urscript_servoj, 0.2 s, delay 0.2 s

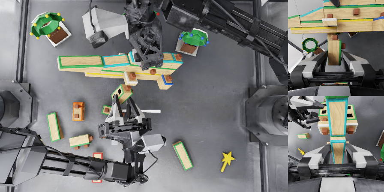R joints -25 28 -31 19 98 -39, 136 -3 204, -35 5 -94, 90 30 -32, 31. L joints -21 42 -5 65 109 -96, 38 47 131, 98 18 -11, 8 -80 -60, 32. Camera -7 -11 712, 9 -1 -100, 2 -100 1
servoj([-0.4294, 0.4830, -0.5336, 0.3273, 1.7050, -0.6882]) # right
rq_move(114) # right
servoj([-0.3648, 0.7306, -0.0849, 1.1374, 1.9100, -1.6747]) # left
rq_move(112) # left

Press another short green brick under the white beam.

rq_move(255) # right
servoj([-0.3558, 0.6993, -0.0898, 1.1486, 1.9187, -1.6763]) # left
rq_move(255) # left
